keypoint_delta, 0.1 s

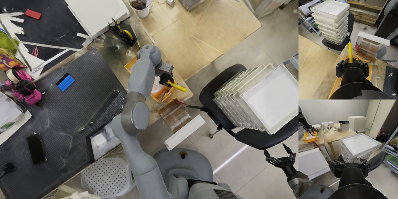R 643 1073 -76, -13 59 80, 99 1 15, 102. L 128 1116 254, 44 87 -23, -46 0 -89, 22. Camera 1200, 0 99 15, 100 0 0

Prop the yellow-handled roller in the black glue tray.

L468480486525496526501495488
